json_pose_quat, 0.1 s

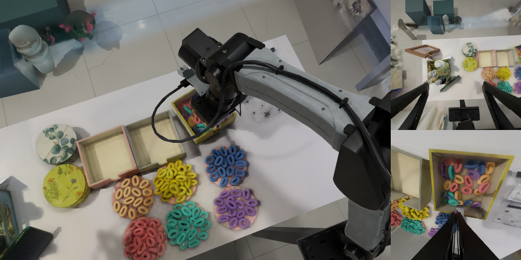R 362 -119 82, -3 14 -99, 34 -93 -14, 7. L 279 350 320, 48 -1 -88, -3 -100 -1, 98. Camera 150 -4 759, 28 -10 -96, -35 -94 0
{"right": {"position": [0.362, -0.119, 0.082], "rotation": [0.071, -0.982, -0.173, 0.001], "gripper": 0.007}, "left": {"position": [0.279, 0.350, 0.320], "rotation": [0.000, 0.968, -0.014, 0.249], "gripper": 0.098}}

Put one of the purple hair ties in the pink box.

{"right": {"position": [0.358, -0.091, 0.108], "rotation": [0.005, -0.985, -0.171, -0.001], "gripper": 0.002}, "left": {"position": [0.280, 0.350, 0.320]}}
